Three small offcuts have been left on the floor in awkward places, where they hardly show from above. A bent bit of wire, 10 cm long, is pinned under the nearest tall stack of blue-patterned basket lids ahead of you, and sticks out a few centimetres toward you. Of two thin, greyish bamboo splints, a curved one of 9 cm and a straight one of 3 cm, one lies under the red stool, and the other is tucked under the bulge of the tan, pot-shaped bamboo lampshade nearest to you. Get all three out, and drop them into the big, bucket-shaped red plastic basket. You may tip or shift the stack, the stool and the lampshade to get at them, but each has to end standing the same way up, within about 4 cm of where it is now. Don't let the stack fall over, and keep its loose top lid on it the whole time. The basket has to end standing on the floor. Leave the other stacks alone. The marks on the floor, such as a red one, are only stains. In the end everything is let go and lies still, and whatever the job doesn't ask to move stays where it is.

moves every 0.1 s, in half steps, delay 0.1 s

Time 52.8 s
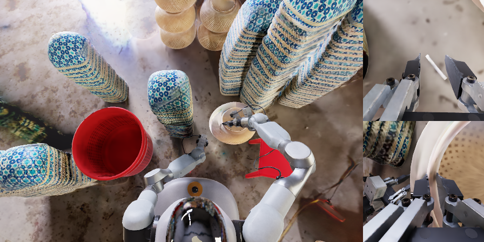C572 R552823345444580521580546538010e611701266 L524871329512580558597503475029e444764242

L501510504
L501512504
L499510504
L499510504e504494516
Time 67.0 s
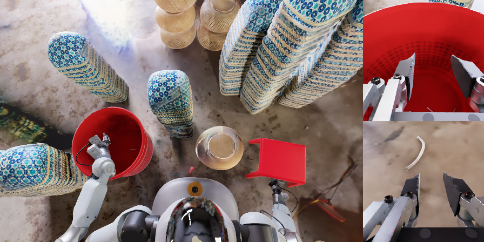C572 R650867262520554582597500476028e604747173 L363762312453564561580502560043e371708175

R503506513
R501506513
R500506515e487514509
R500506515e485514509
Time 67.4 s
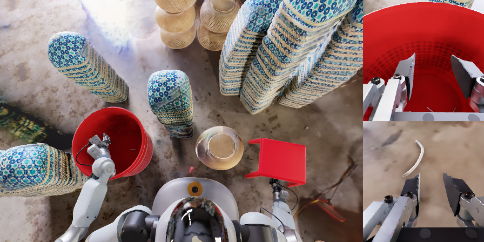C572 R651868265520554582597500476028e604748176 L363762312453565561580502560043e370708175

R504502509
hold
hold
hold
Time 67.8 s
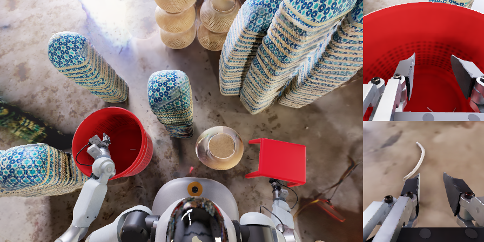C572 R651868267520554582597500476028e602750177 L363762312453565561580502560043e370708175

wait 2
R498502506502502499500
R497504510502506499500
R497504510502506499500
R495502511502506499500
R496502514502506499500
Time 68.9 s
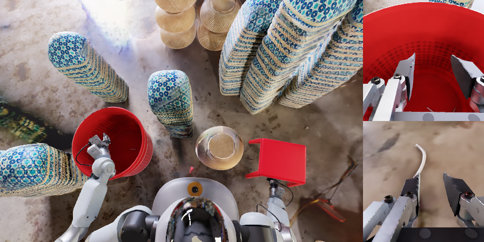C572 R650870271528552581595499468028e598753178 L363762312453565561580502560043e370708175

R499500512502506499500
R501502513502508499500
R496502514502506501500
R496502515502506499500
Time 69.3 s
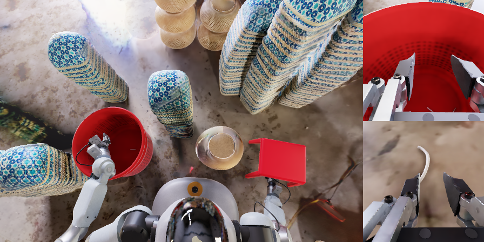C572 R649871272531551580593500464028e595755179 L363762312453565561580502560043e370708175

R498502514502506499500
R495504513502506501500
R500504508
R497506510502504499500
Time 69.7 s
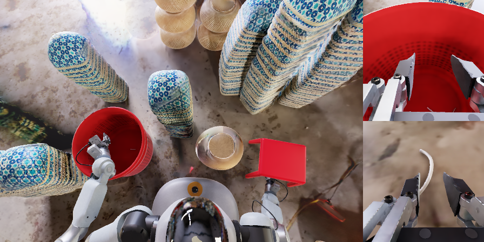C572 R649872275535550580592500460028e593757181 L363762312453565561580502560043e370708175

R500508508e482514514
R498510506
R507506504
R505506505
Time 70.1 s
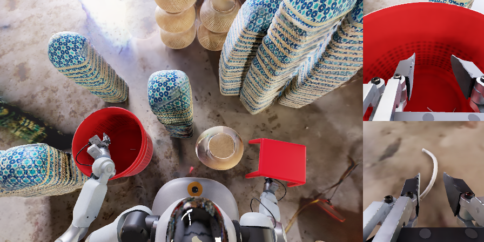C572 R649873277536549580591500459028e591759183 L363762312453565561580502560043e370708175

R500506506
R500500500
R500500500
hold
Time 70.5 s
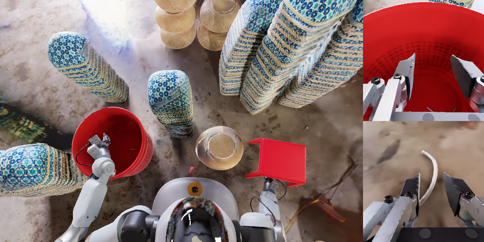C572 R649873278536548580591500459028e591759185 L363762312453565561580502560043e370708175

hold
R502502499
R502504499
R501506498500500500480
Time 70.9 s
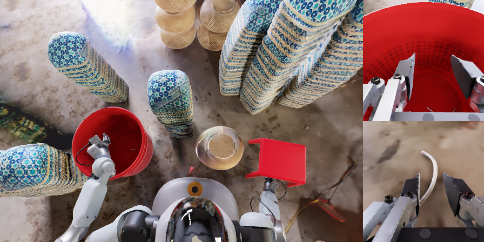C572 R649873278536548580591500459028e591759185 L363762312453565561580502560043e370708175

R499506498500500500480
R497506495500500500478
R497506495500500500488
R499504496498500499495
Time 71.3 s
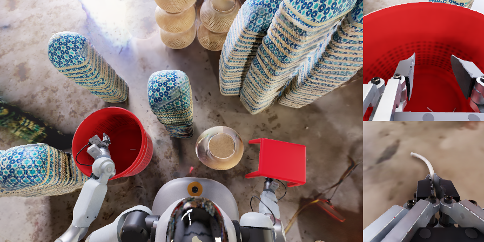C572 R650874278536548580591500459005e591760186 L363762312453565561580502560043e370708175

R499504496498502501496
R497504495
R496496491
R495490488
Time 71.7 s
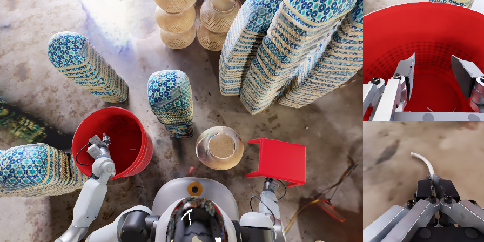C572 R649874278536548580591500459005e591759185 L363762312453565561580502560043e370708175

R493480480
R491472477
R495480488e492494467
R499488502e490502489
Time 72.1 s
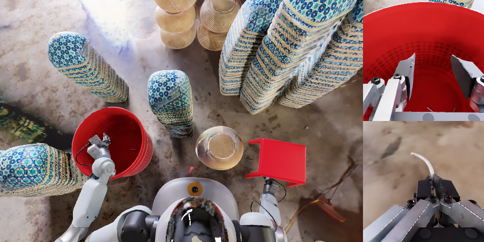C572 R648871273536549579591499459005e591757178 L363762312453565561580502560043e370708175

R502492507
R501496502
hold
R501496502
R501496502
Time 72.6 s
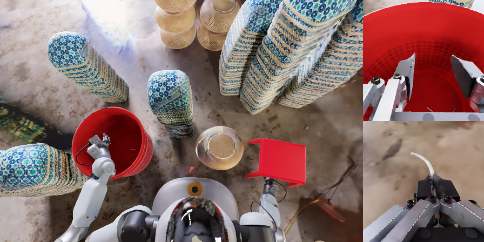C572 R647870274536549579591500459005e590757177 L363762312453565561580502560043e370708175

hold
hold
hold
R493494471500496500496
R486488443
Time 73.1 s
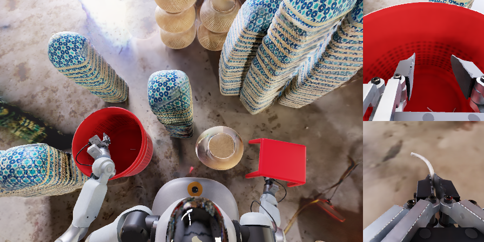C572 R647869273535548580592500460005e590756174 L363762312453565561580502560043e370708175

R484488426498496499496
R480486433498494499496
R481482437499492502496
R482484435499494502496
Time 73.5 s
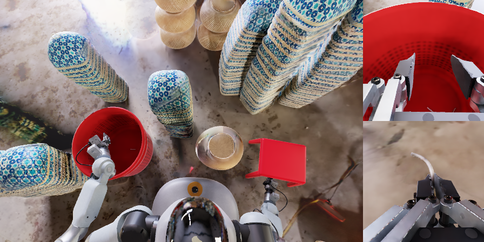C572 R643867258532550581593500464005e590751164 L363762312453565561580502560043e370708175

R484486434498496499496e481478452
R480486435498494501496e477480453
R482484433
R485484432500496500496
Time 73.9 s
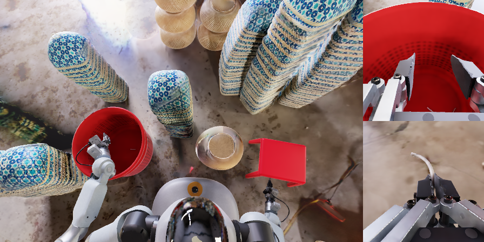C572 R640864246529551581594499467005e588747155 L363762312453565561580502560043e370708175

R476480440498494501496
R475474444496494501496
R466454462496492501496e482452442
R457440476494490500496e479442437
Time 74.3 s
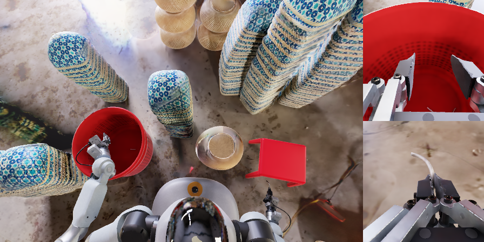C572 R635860234525553581596499471005e587738146 L363762312453565561580502560043e370708175

R448418495493490502496
R440404507493488502496
R433396518493486502496
R431396519493488502496
